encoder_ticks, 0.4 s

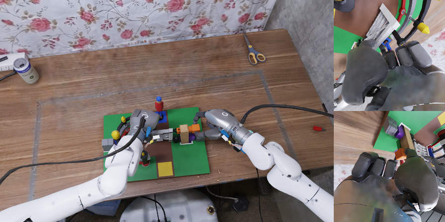R joints -72 -57 -11 -127 -19 -11 5, 476 -138 125, 9 46 -88, -99 12 -4, 24, tips -67 -148 224, -64 -182 227, -24 -140 128, -9 -151 127, 10 -155 115. L joints 12 51 81 -131 44 48 -29, 489 18 118, 0 1 -100, 100 -6 0, 11, tips -62 162 204, -62 182 206, -31 151 116, -11 156 108, 6 158 101. Camera 112 38 1037, 45 -8 -89, -17 -98 0
1231,1395,1924,605,1833,1923,2107,24,-67,-148,224,-64,-182,227,-24,-140,128,-9,-151,127,10,-155,115,2183,2626,2964,560,2548,2589,1714,11,-62,162,204,-62,182,206,-31,151,116,-11,156,108,6,158,101

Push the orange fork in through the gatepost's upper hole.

1240,1403,1908,603,1826,1919,2104,19,-67,-148,224,-64,-182,227,-24,-140,128,-9,-151,127,10,-155,115,2183,2625,2965,559,2547,2586,1714,0,-62,162,205,-62,182,206,-31,151,116,-11,156,108,6,158,101
